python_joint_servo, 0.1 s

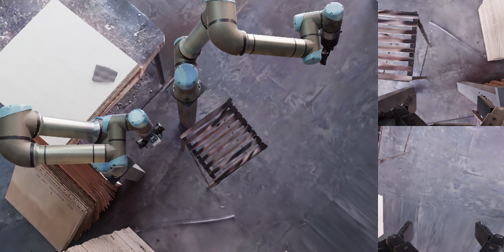R joints -45 -70 85 -120 -106 31, -441 -812 237, -36 1 -93, 21 -97 -9, 88. L joints -43 -131 146 -112 -99 -127, -90 54 130, -19 3 -98, 12 99 1, 88. Camera -397 125 1797, 13 -14 -98, -73 -68 0
right.servo_j([-0.781, -1.219, 1.482, -2.102, -1.846, 0.542])
right.gripper.move(0.088)
left.servo_j([-0.753, -2.291, 2.552, -1.953, -1.736, -2.213])
left.gripper.move(0.088)

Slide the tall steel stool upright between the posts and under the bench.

left.servo_j([-0.777, -2.163, 2.453, -1.940, -1.729, -2.263])
